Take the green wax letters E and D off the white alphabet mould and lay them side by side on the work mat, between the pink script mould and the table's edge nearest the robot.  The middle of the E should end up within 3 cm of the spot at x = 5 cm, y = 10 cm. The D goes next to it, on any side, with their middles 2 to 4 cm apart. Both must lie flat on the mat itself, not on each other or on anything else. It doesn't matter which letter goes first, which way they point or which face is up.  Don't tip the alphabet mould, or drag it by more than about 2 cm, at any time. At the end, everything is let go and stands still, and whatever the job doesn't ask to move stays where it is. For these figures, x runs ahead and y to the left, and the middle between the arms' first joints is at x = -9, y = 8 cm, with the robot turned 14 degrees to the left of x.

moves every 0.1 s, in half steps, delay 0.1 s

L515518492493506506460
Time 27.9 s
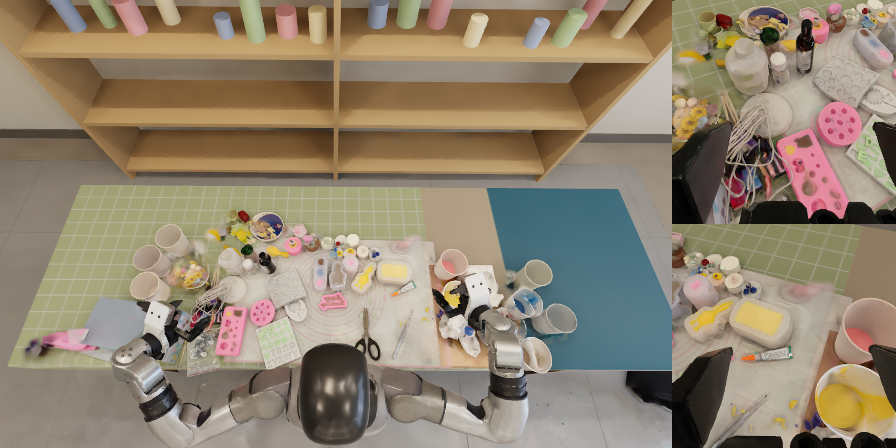C564 R575705308472562573594505533082e584688235 L420706294542557570588493453081e426699232

L531536484487510513460
L546554477478516522460
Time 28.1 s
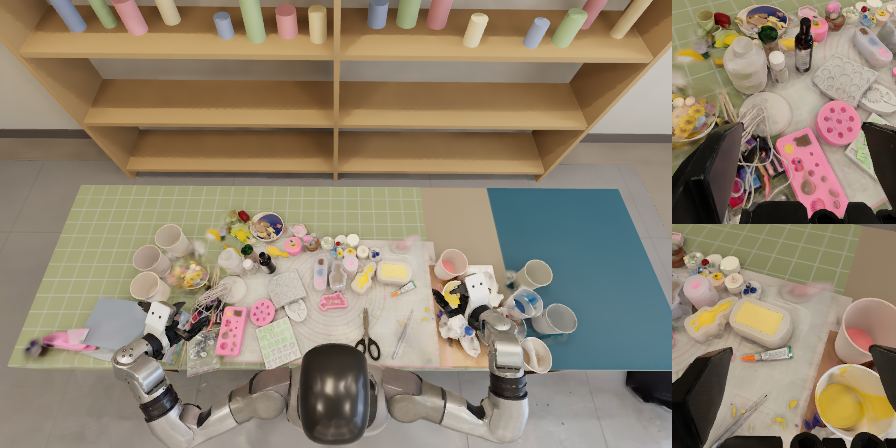C564 R575705308472562573594505533082e584688235 L421708294543559569587493452058e427699231

L552560475475518524479e513486466
L542550480478516522491e512480473
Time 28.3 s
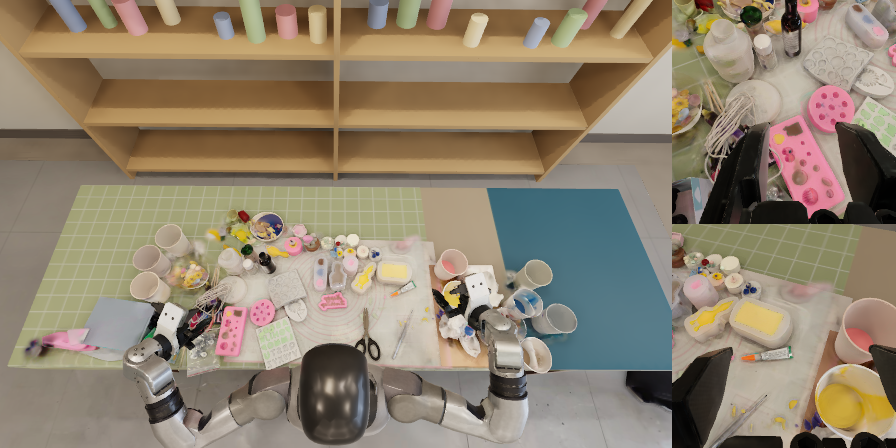C564 R575705308472562573594505533082e584688235 L425712292542566563586495448033e428700229

L546548479482518519500
L549550480482518521500
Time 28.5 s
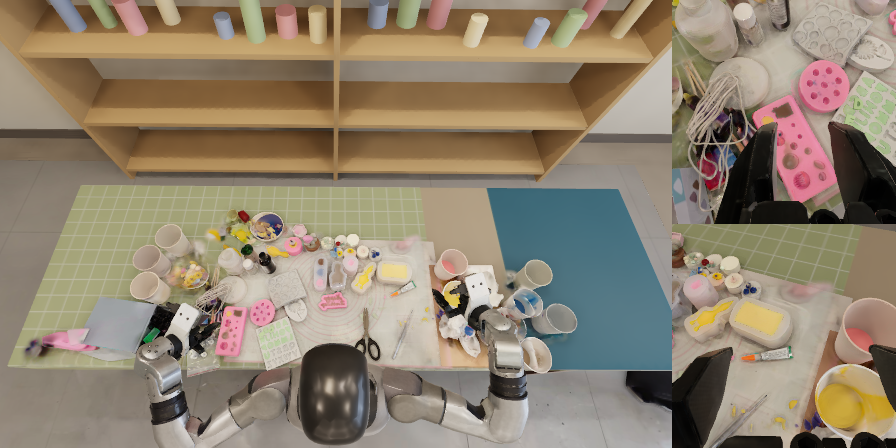C564 R575705308472562573594505533082e584688235 L429717290540573555583496445028e429698226

L542548480482516519500
L542552480480516519500
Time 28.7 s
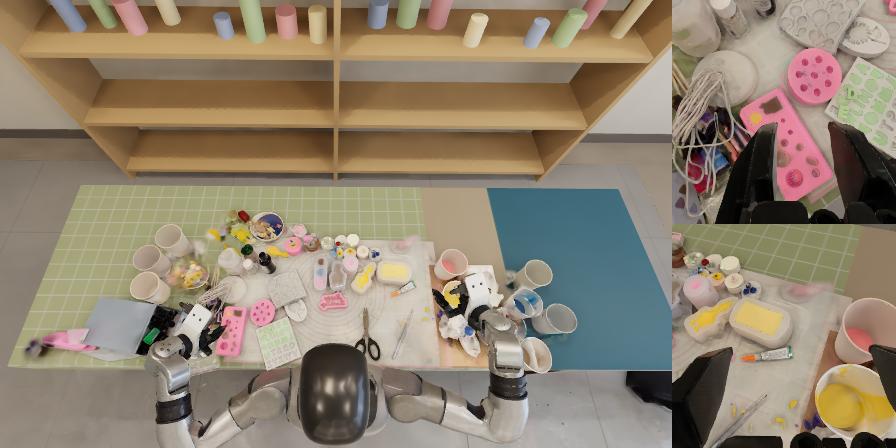C564 R575705308472562573594505533082e584688235 L433721288539578550580498440028e429698225

L542558478478516522500
L536554479480512519500
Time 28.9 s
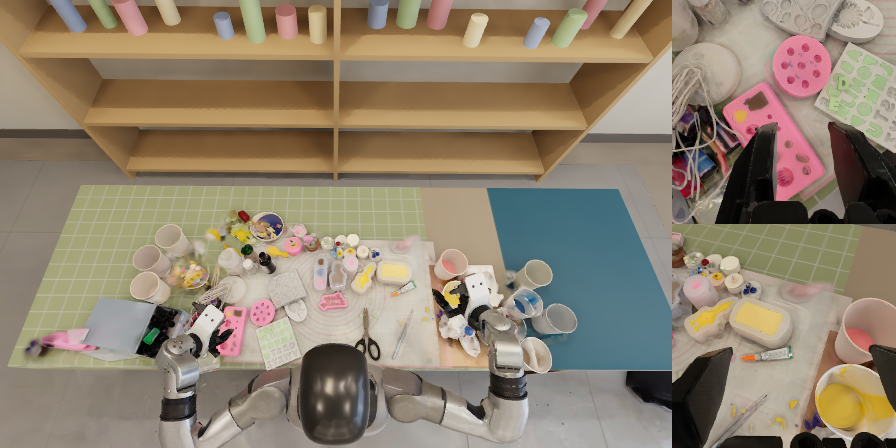C564 R575705308472562573594505533082e584688235 L437725287537582543577499436028e429697225

L535558483480514521500
L536562485478514522500
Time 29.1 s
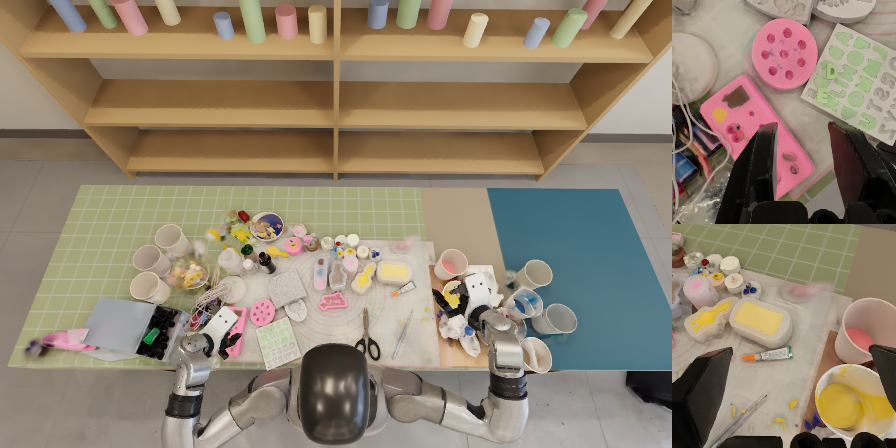C564 R575705308472562573594505533082e584688235 L441730285534586537574499433028e429697226

L534558486480514519500e487480530
L527552492481510517500e486480536
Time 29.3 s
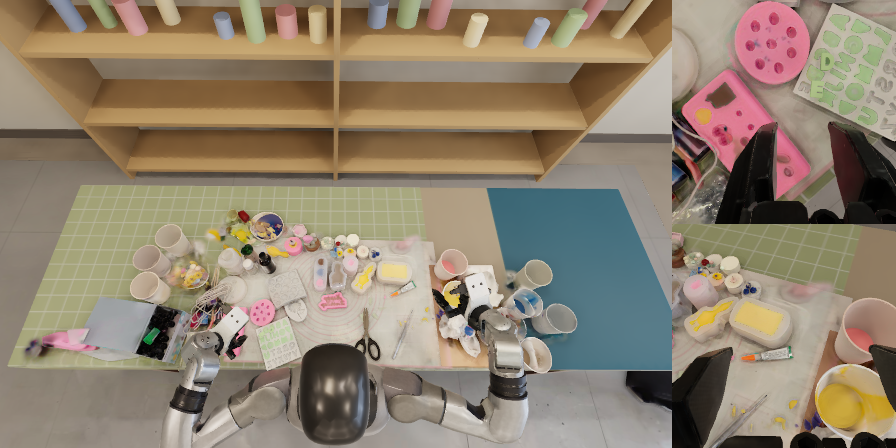C564 R575705308472562573594505533082e584688235 L444735284529591530571501429028e428696228

L521546495484508512500
L518540498486508511500
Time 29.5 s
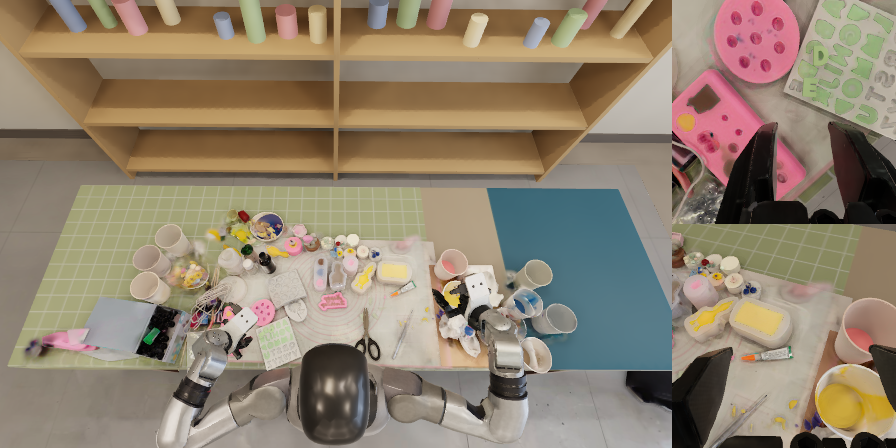C564 R575705308472562573594505533082e584688235 L446739284526594524568501427028e426694231

L511536495490504509500
L509528496491504506500
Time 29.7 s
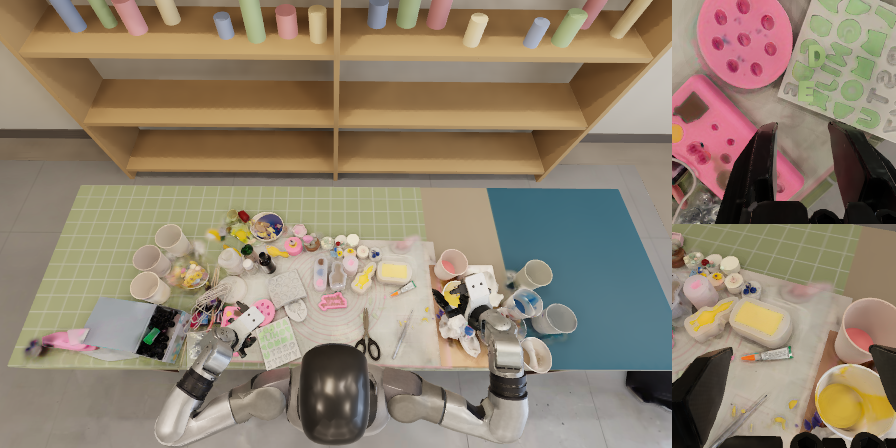C564 R575705308472562573594505533082e584688235 L448742284523595521566500425028e425693235

L508524498493502504500
L506518501
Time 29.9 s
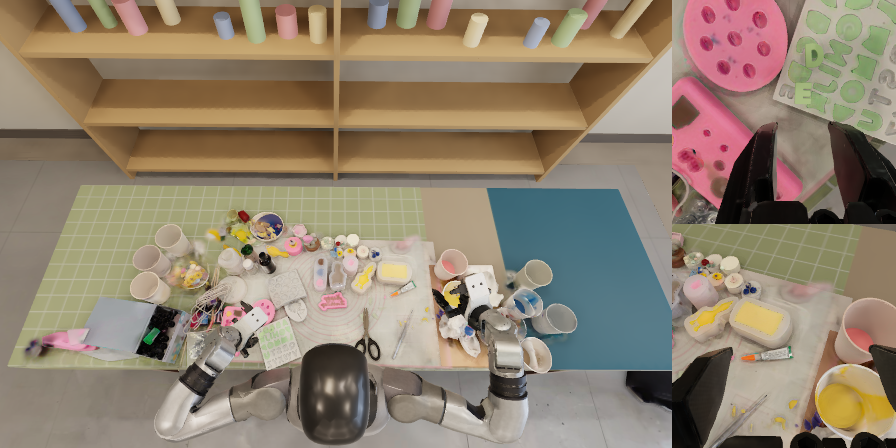C564 R575705308472562573594505533082e584688235 L448745284522596518565500424028e425693237

L502516500
L500516500
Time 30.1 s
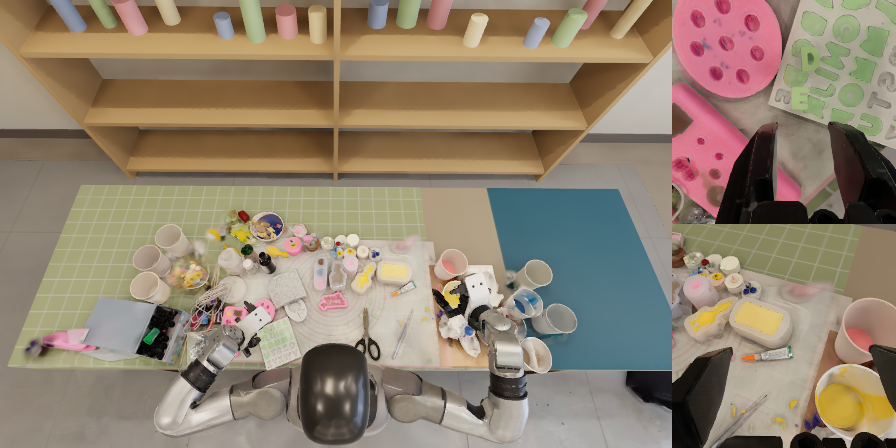C564 R575705308472562573594505533082e584688235 L449746284521596517564499423028e425693239

L501514504499500502500e499486513
L503512505e499484515
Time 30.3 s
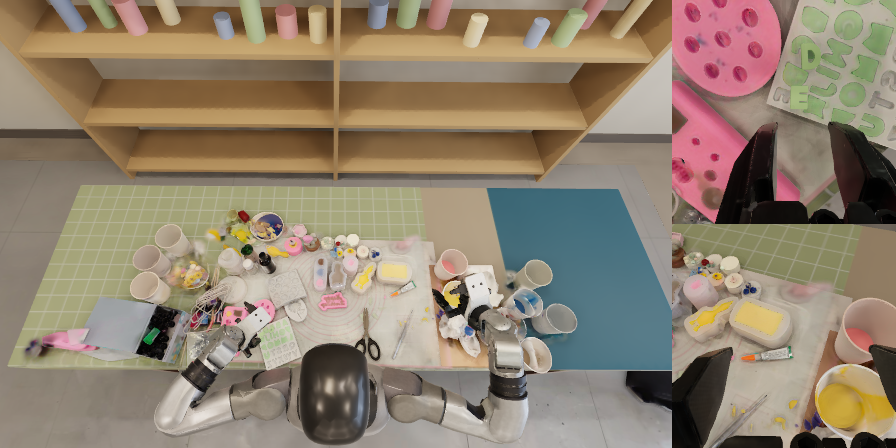C564 R575705308472562573594505533082e584688235 L449747284521597516565499424028e424692240

L503510505
L502504508
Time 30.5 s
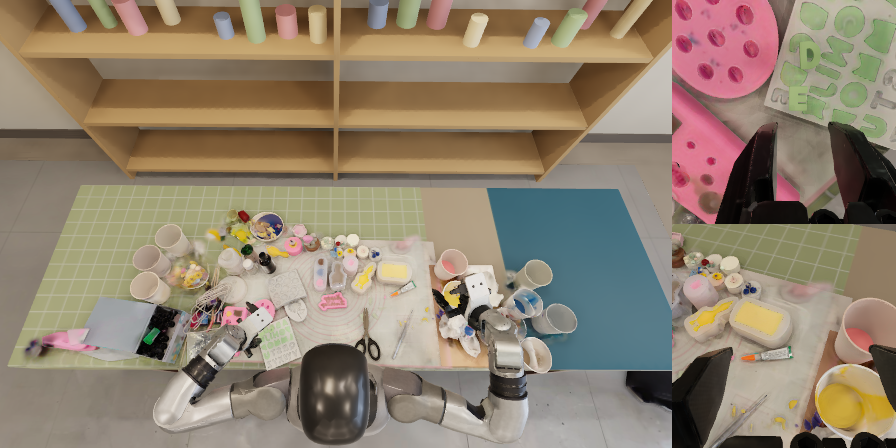C564 R575705308472562573594505533082e584688235 L449748284520597515564499423028e424691241

hold
hold
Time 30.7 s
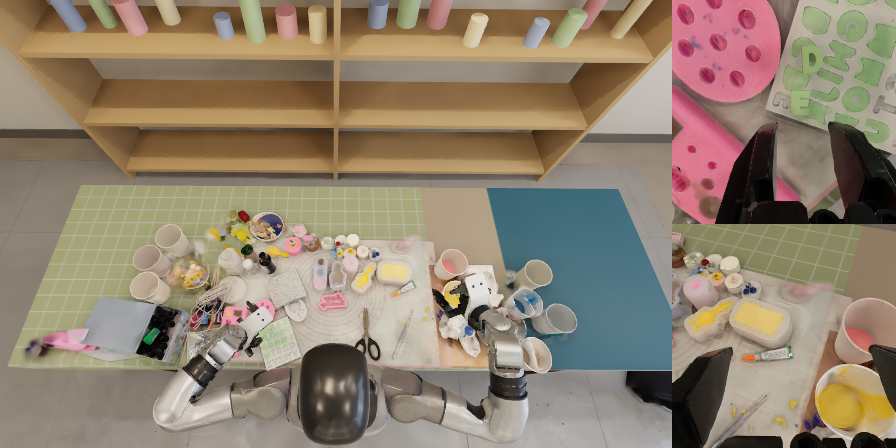C564 R575705308472562573594505533082e584688235 L450749284520597515564499423028e424691241

hold
L503506505
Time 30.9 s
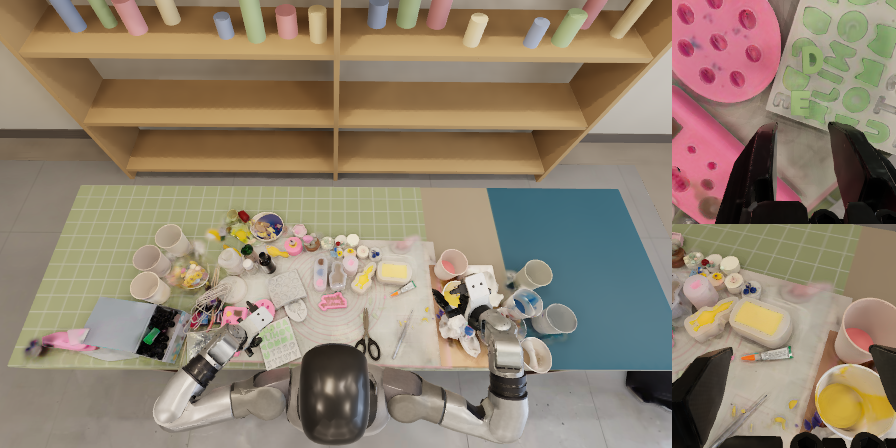C564 R575705308472562573594505533082e584688235 L450749284520597515564499424028e424691241

L508510508
L510512508
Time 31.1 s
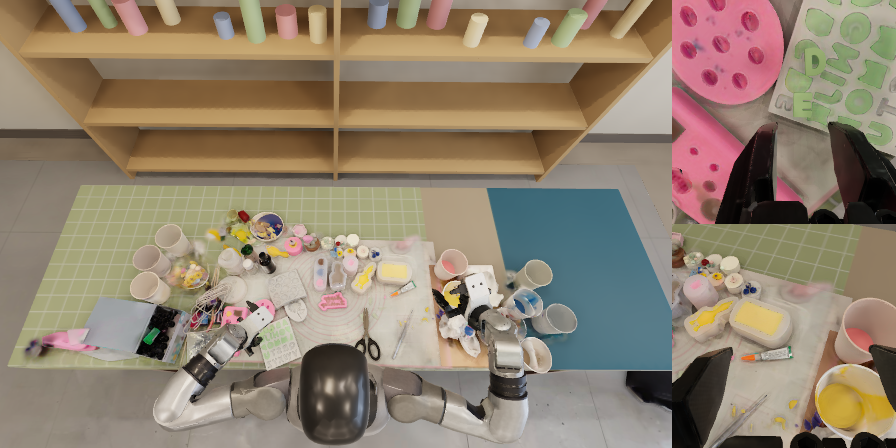C564 R575705308472562573594505533082e584688235 L450749285520597516564500423028e424690242

L507514504
L505514503
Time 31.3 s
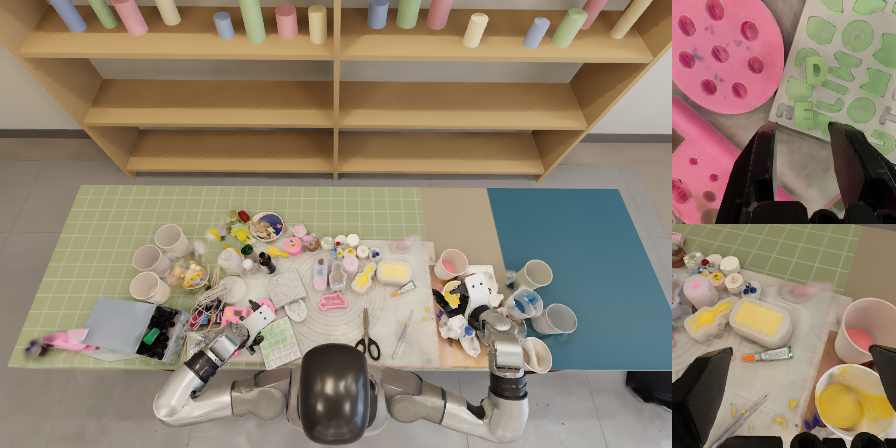C564 R575705308472562573594505533082e584688235 L451750286520597516564500423028e424690244

L502514501
L502510501
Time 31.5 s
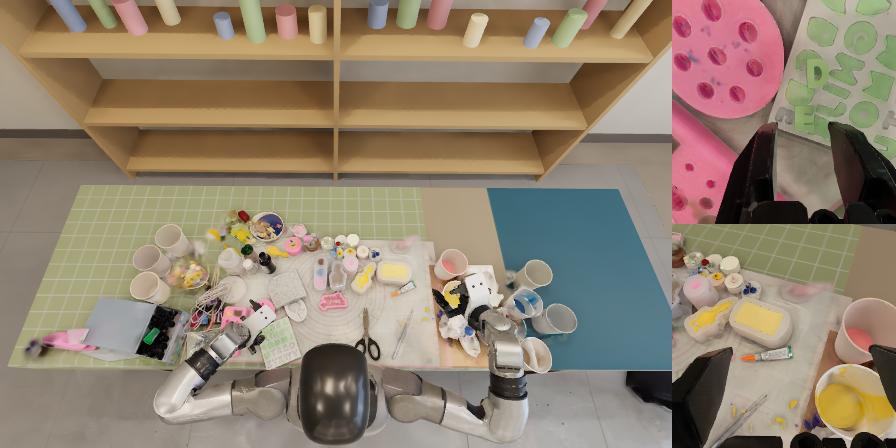C564 R575705308472562573594505533082e584688235 L451752286520597515564499423028e424690245

L502510501
L500510500
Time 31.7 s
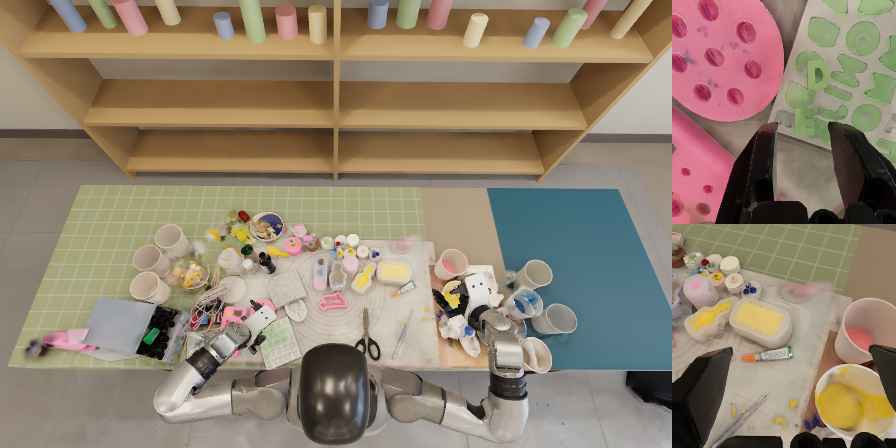C564 R575705308472562573594505533082e584688235 L451752286520597515564499423028e424689245

L502506500
hold
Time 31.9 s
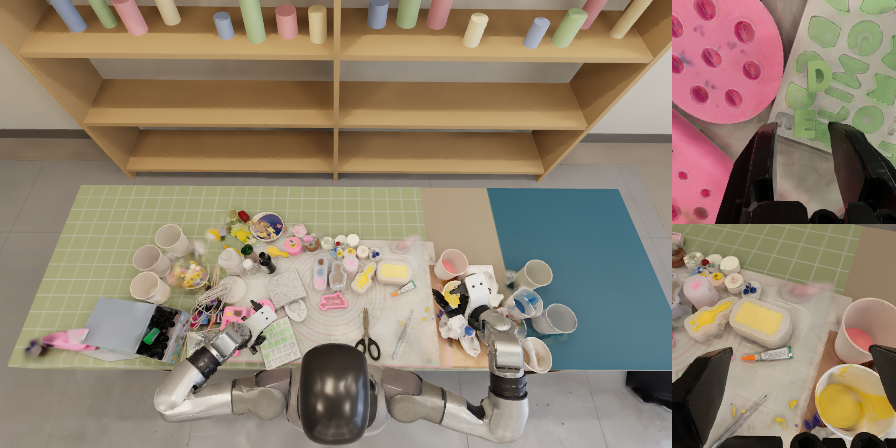C564 R575705308472562573594505533082e584688235 L451753286520597515564499424028e424689246

hold
hold
